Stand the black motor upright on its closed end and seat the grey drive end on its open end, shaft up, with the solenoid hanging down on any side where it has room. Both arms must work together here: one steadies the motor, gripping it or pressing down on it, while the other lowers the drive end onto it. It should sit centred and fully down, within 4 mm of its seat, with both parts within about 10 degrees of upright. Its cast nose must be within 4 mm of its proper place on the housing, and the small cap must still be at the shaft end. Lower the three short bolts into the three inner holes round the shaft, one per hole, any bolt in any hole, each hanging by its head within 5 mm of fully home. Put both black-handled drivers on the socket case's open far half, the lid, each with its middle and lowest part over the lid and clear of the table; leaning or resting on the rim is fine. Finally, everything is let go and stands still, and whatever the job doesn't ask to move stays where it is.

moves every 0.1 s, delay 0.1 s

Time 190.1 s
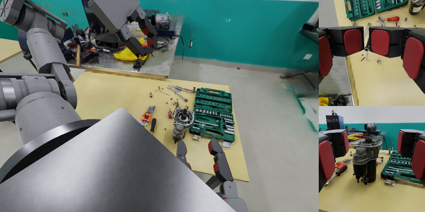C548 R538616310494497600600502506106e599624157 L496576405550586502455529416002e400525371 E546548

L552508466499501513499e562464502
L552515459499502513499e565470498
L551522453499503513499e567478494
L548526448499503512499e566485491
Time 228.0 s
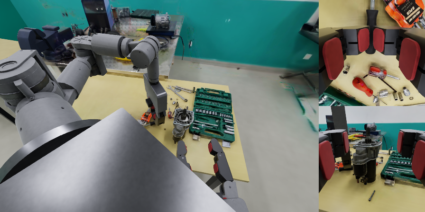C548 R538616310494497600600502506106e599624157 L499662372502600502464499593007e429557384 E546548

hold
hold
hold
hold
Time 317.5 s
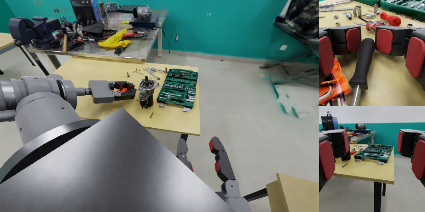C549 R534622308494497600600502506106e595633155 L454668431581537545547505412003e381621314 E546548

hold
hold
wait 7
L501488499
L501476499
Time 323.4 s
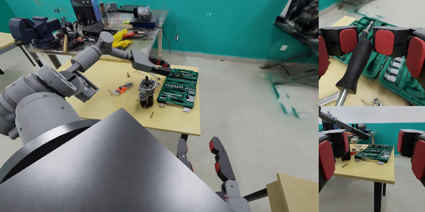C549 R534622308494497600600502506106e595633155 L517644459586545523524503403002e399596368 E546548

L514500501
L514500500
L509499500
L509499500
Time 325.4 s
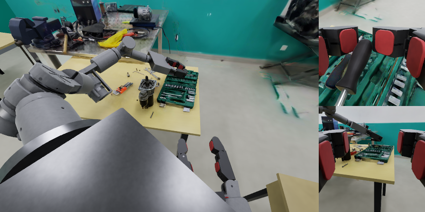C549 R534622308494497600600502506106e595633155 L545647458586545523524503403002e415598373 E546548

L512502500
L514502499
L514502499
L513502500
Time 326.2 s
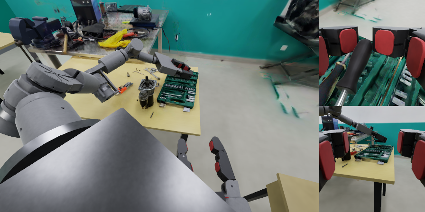C549 R534622308494497600600502506106e595633155 L554650457586545523524503403002e422598374 E546548

L507504500
L507503500
L506502500
L505502501
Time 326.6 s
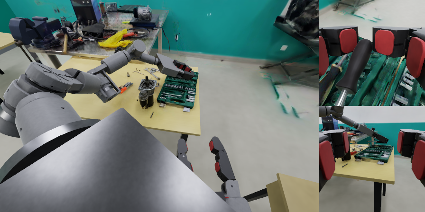C549 R534622308494497600600502506106e595633155 L557652457586545523524502403002e425599374 E546548

L505502500
L504501500
L503502500
L503502500
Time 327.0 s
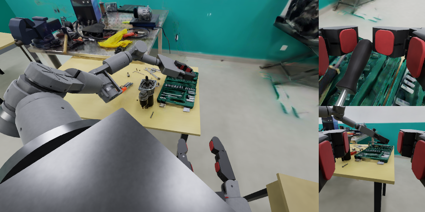C549 R534622308494497600600502506106e595633155 L559653457586545523524503403002e427599374 E546548

L503502500
L504501501
L504501500
L503501500
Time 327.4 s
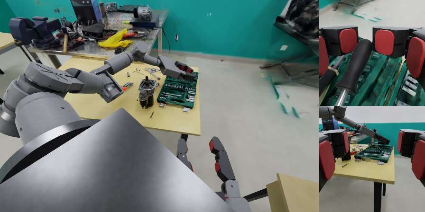C549 R534622308494497600600502506106e595633155 L560654458586545523524503403002e428599374 E546548

L503501500
L503501500
L503501501
L503501500
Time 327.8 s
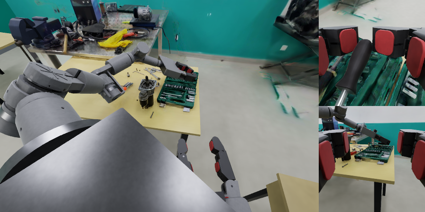C549 R534622308494497600600502506106e595633155 L561655458586545523524503403002e430599374 E546548

L503501500
L502501500
L501499500
hold
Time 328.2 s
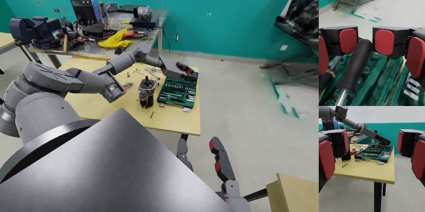C549 R534622308494497600600502506106e595633155 L562656458586545523524503403002e431599374 E546548

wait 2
L500501500
L500503501
L500503501
L500502500
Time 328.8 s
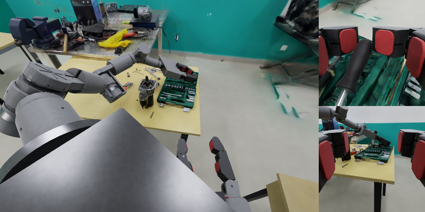C549 R534622308494497600600502506106e595633155 L561658458586546523524503403002e431599373 E546548

L500502500
L500502500
L500502500
L500503500
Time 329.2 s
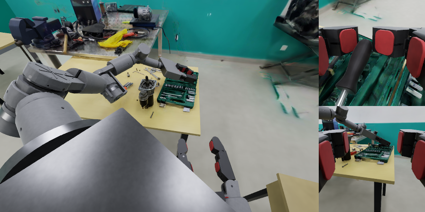C549 R534622308494497600600502506106e595633155 L561659458586546523524503403002e432599373 E546548

L500503500
L500502500
L500502500
L500503500
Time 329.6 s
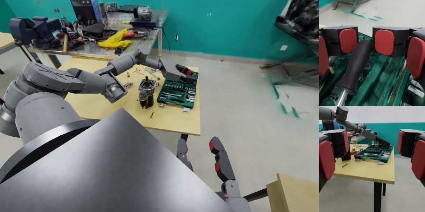C549 R534622308494497600600502506106e595633155 L561660458586546523524504403002e433599373 E546548

L500503501
L500503500
L500502500
L500503500
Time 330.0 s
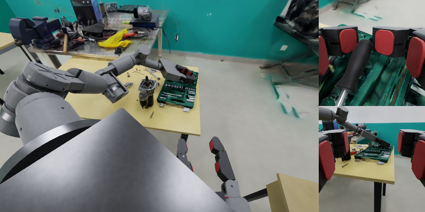C549 R534622308494497600600502506106e595633155 L561661459586545523524504403002e434599373 E546548

L500503500
hold
L501502500
L500503500
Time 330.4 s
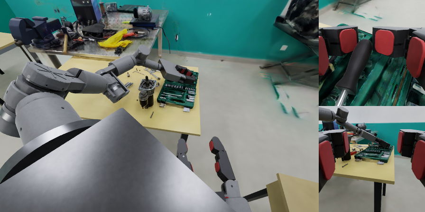C549 R534622308494497600600502506106e595633155 L561662459586545523524504403002e434599373 E546548

L500502499
L500500500
hold
hold
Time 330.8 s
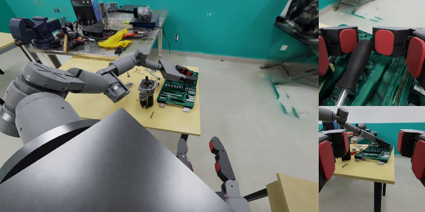C549 R534622308494497600600502506106e595633155 L561662459586544523524504403002e435599373 E546548

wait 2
L500498500
L500497500
L497495499500500500540
L494491498500500500540
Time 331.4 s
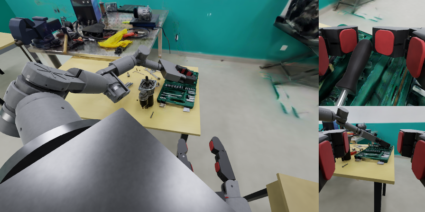C549 R534622308494497600600502506106e595633155 L562661459587544523524503403011e434599373 E546548

L493474499500500500540
L495458499501500500514
L490474501501500501517
L487492500500500500516
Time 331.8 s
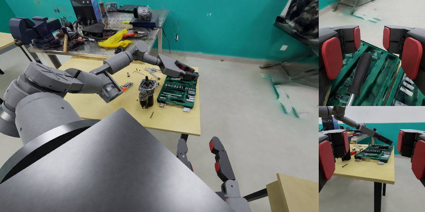C549 R534622308494497600600502506106e595633155 L559650458587544523524503403065e427599374 E546548

L485497502
L486499501500500500508
L486497501
L486496501
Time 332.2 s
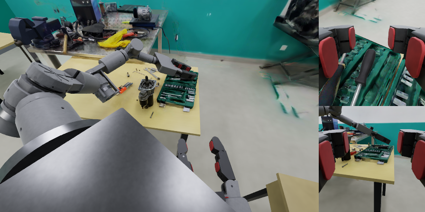C549 R534622308494497600600502506106e595633155 L553649458586545523524503403069e422598373 E546548

L486497501501501501505
L488498501501501501507
L488497501500500500509
L487496501500500500512
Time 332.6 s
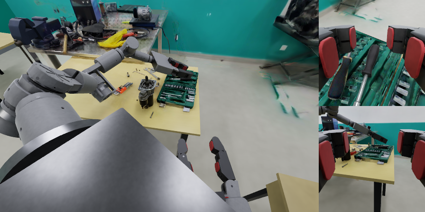C549 R534622308494497600600502506106e595633155 L547648459586545523524504403076e418598373 E546548

L487497500
L487497500500500500506
L486497501
L486497501
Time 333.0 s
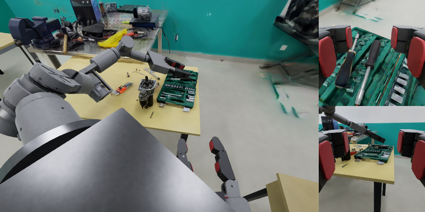C549 R534622308494497600600502506106e595633155 L542647459586545523524503403082e414598372 E546548

L486497501
L488498500500500500505
L488497500500500500509
L487497501500500500512
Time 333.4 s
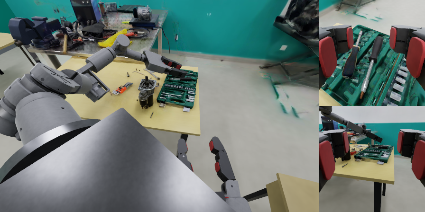C549 R534622308494497600600502506106e595633155 L536646459586545523524503403087e411597372 E546548

L487497501
L487497500501500500505
L486497500
L486497501
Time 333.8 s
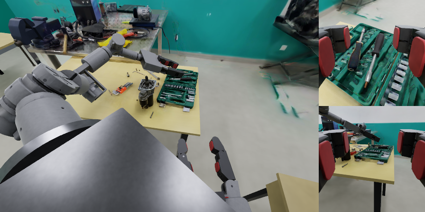C549 R534622308494497600600502506106e595633155 L530645460586545523524504403091e407597371 E546548

L486497501500500500505
L488497501
L488498500500501500510
L488498499500501500515
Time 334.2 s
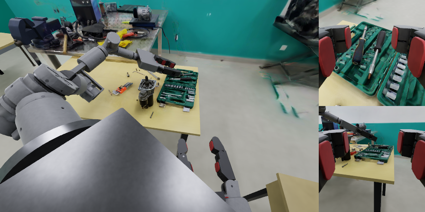C549 R534622308494497600600502506106e595633155 L525644460586545523524504403096e404597370 E546548

L487498499
L486498500
L486498500
L487497500
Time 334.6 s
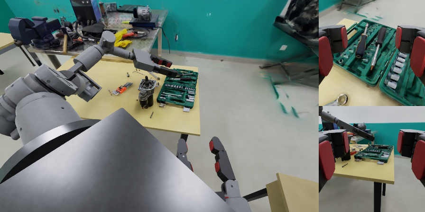C549 R534622308494497600600502506106e595633155 L519643460587545523524503403104e402596369 E546548

L487498500
L489498499
L488499499500499500500
L487499499500498500500
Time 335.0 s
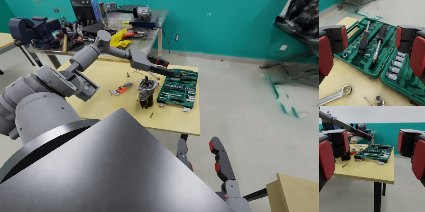C549 R534622308494497600600502506106e595633155 L513643459586545523524503403104e399596368 E546548

L486498499501498500500
L486499498500498501500
L486499499500497500500
L486500499e493508490
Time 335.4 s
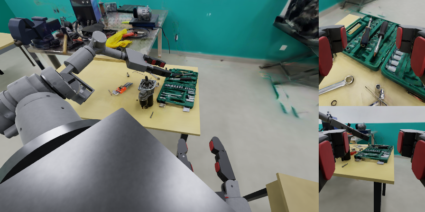C549 R534622308494497600600502506106e595633155 L507642458586545526527504404106e394597364 E546548

L486499499500498500500e494507491
L488499499
L488500498500498501500
L487500498500497501500
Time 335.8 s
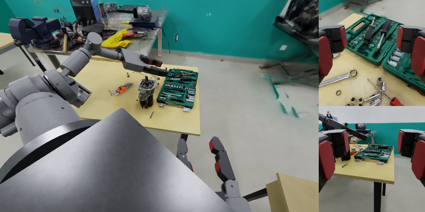C549 R534622308494497600600502506106e595633155 L502642458585545528530503405105e391600360 E546548

L486501498500497500500
L487500498500497500505
L486500498
L486501497500498500500
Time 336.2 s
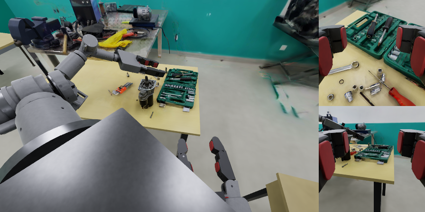C549 R534622308494497600600502506106e595633155 L496642457583545532534503406106e387602356 E546548

L487499498501497500500
L489500499500497500500
L489501498500498500500
L487500497500498500500
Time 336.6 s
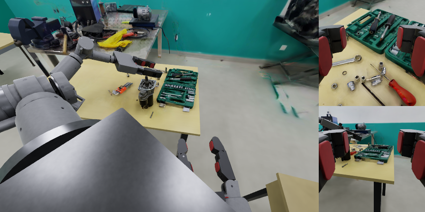C549 R534622308494497600600502506106e595633155 L491642456582545535538503407106e384604351 E546548

L486501497500497501500
L486501497500497501500
L486501497500497500500
L487500498
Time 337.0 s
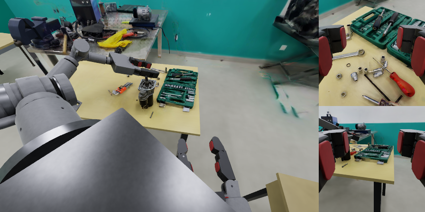C549 R534622308494497600600502506106e595633155 L485642455580545539542503409106e382605347 E546548

L487501498500498500500
L489500497500497500500
L488500497
L487501497500498501500
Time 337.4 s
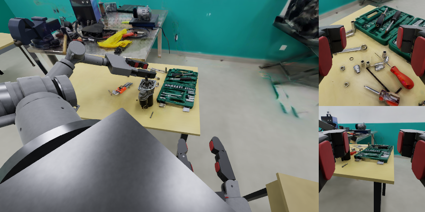C549 R534622308494497600600502506106e595633155 L479643454579545541545503411106e380607342 E546548

L487501497500497501500
L487500497500497500500
L486501497500497500500
L486501498
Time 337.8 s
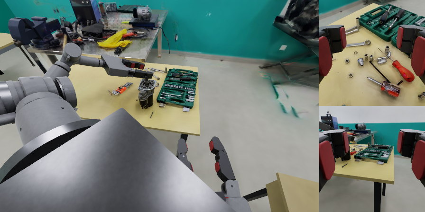C549 R534622308494497600600502506106e595633155 L474643453577545545549503413106e378609338 E546548

L487501497500498500500
L489500497501497500500
L488501497500497500500
L488502497500498500500
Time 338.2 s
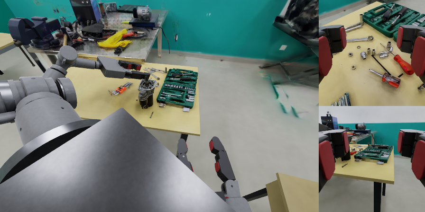C549 R534622308494497600600502506106e595633155 L468643451575546548552503415106e377611333 E546548

L487501497500498501500
L487501496500497501500
L487502497500497500500
L486502497500497500500
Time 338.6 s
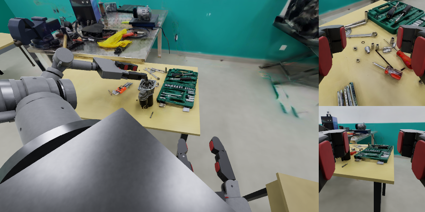C549 R534622308494497600600502506106e595633155 L463644450573546551555504417106e376612329 E546548

L487501497
L490501497500498500500
L490502497
L488503497500498500500
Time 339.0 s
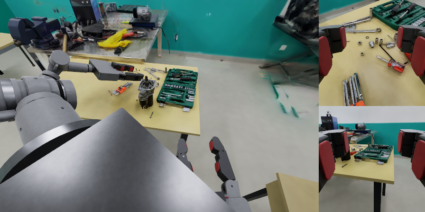C549 R534622308494497600600502506106e595633155 L457645449571546553558503419106e376613324 E546548

L488502496500497500500
L487503496
L487503496500498500500
L487503496501497501500
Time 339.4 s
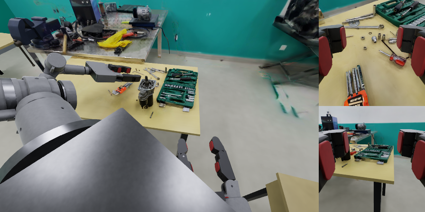C549 R534622308494497600600502506106e595633155 L451646448569546556561503421106e376614320 E546548

L488503496500497500500
L488504496
L488504496500498500500
L488504496501498501500
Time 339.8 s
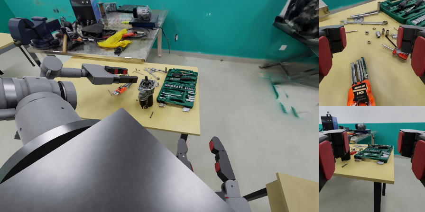C549 R534622308494497600600502506106e595633155 L447647446567546558564503423106e376615316 E546548

L488504496500498501500
L488503496500497500500
L488504496
L489504496500498500500
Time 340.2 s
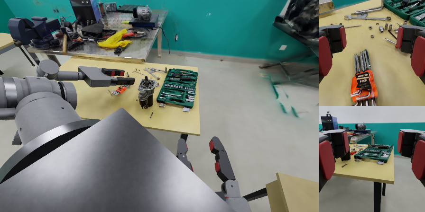C549 R534622308494497600600502506106e595633155 L442649444565546560567503426106e376617312 E546548

L493502497
L494502497
L493502497500499500500
L493502497
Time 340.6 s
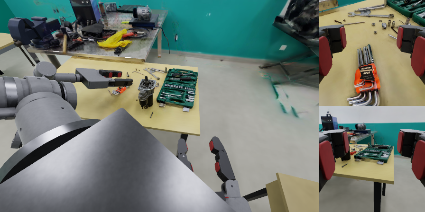C549 R534622308494497600600502506106e595633155 L437651443564546562569503427106e376617309 E546548

L493502498500498500500
L495501498
L494502498
L495501499500499501500
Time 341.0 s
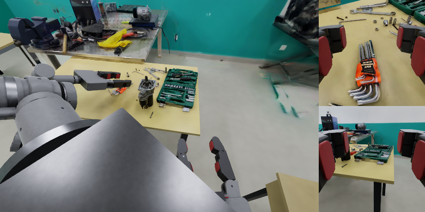C549 R534622308494497600600502506106e595633155 L434652442562546563570503429106e377618306 E546548

L496500499e505504497
L496501499e505504498
L497501499
L497500499501499500500
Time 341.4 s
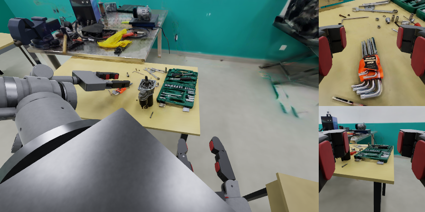C549 R534622308494497600600502506106e595633155 L432653441561547564571503429106e378618305 E546548

L497500499
L497501499
L497501499
L497501499500499500500
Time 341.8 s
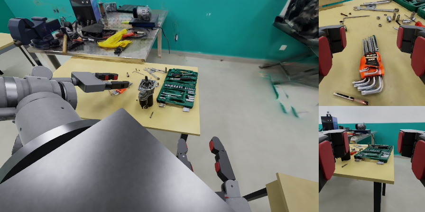C549 R534622308494497600600502506106e595633155 L431654440561547565572504430106e378619304 E546548

L498500499
L497500499
L497500499
L497501499
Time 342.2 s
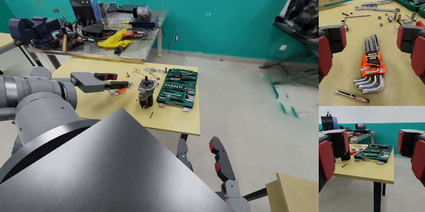C549 R534622308494497600600502506106e595633155 L430654440560546565572504431106e378619303 E546548

hold
hold
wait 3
L500500499500499500500
L501502498
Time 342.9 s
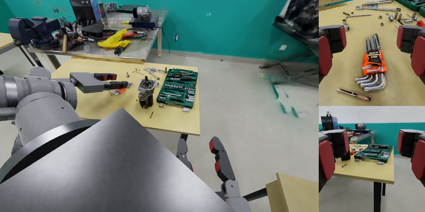C549 R534622308494497600600502506106e595633155 L429654440560546565572504431106e379619303 E546548

L501503498500498499500
L500503498
L500502498501498500500
L501502498
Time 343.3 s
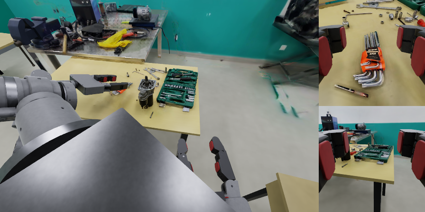C549 R534622308494497600600502506106e595633155 L428656439559546567574504433106e380620300 E546548

L500503498
L500503498500499499500
L500503498501498499500e510506494
L501502498e510506494
